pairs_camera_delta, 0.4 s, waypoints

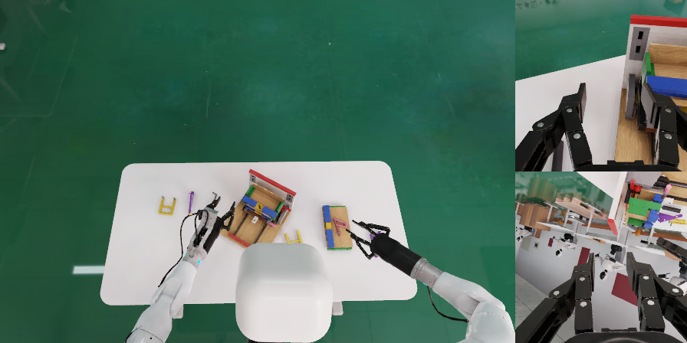R 320 188 1195, -63 -40 66, -61 79 -11, 33. L -118 115 1341, 35 -64 69, 93 33 -17, 56. Camera 1393, 1 -47 -88

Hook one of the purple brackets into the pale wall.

R: position x=+0 y=+0 z=+0 rotation rx=+0.0 ry=-0.1 rz=+0.0 grip=-1 | L: position x=-36 y=+7 z=+14 rotation rx=-1.6 ry=-2.1 rz=-2.5 grip=-17
